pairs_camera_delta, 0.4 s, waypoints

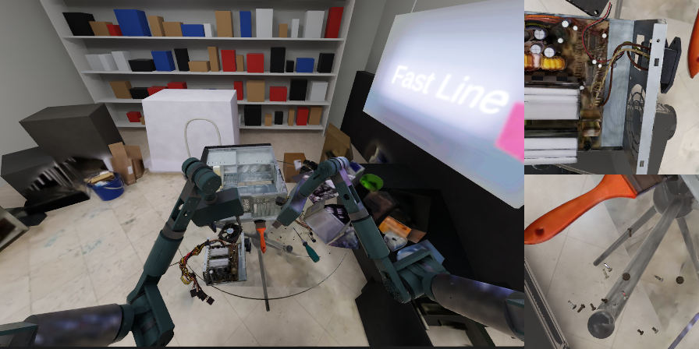R 70 160 681, -37 62 69, 43 -54 72, 80. L -123 174 619, 13 67 73, 96 -26 7, 80. Base. Camera 695, 1 -80 -61

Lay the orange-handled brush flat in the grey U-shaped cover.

R: position x=-3 y=+1 z=+2 rotation rx=-0.3 ry=+2.7 rz=+1.5 grip=-2 | L: position x=-9 y=-5 z=+8 rotation rx=+1.7 ry=+1.0 rz=-0.2 grip=-13 | base forward=+0 left=+0 turn_left=+0.0
